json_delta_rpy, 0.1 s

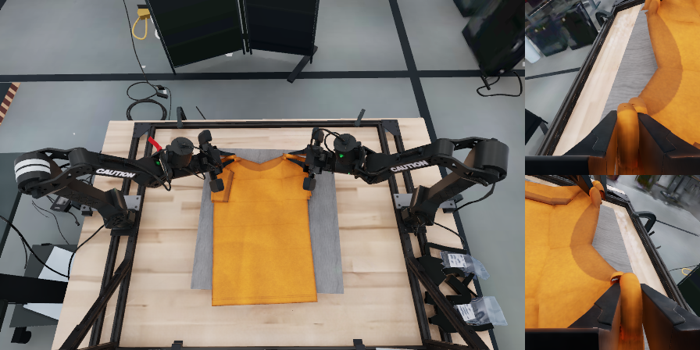R 163 -74 138, 33 88 -35, 90 -18 40, 12. L 166 112 132, 40 -83 -40, -89 -24 -39, 12. Camera -258 13 926, 42 0 -91, -1 -100 -1

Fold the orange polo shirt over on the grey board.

{"right": {"position": {"x": -0.1, "y": -2.7, "z": -2.8}, "rotation": {"roll": -1.1, "pitch": 0.7, "yaw": 0.1}, "grip": 0.00}, "left": {"position": {"x": 1.5, "y": -2.4, "z": -0.8}, "rotation": {"roll": 0.1, "pitch": 0.4, "yaw": -0.3}, "grip": 0.00}}
